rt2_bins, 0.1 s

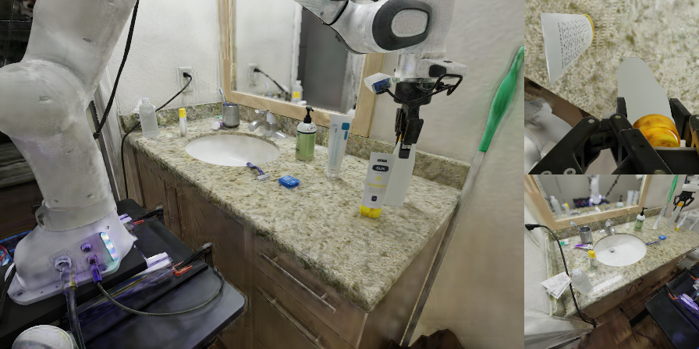R 599 -396 145, -1 -5 -100, 87 50 -3, 45. Camera -85 -583 379, 65 62 -44, 70 -72 2

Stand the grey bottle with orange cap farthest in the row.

0 128 128 128 128 128 128 239
